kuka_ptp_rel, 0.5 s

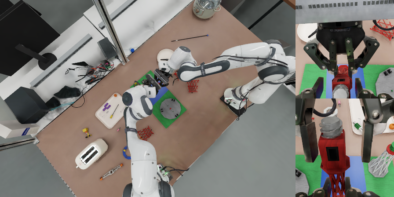R joints 13 25 27 -100 31 141 -76, 537 -5 246, -2 60 -80, 100 4 0, 22. L joints -23 18 -16 -98 -33 135 74, 539 24 311, 1 -60 -80, -100 -1 -1, 48. Camera 409 205 1181, 10 -9 -99, -68 -74 0

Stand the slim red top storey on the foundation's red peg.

R: GRIP(0.4)
L: GRIP(48.6)
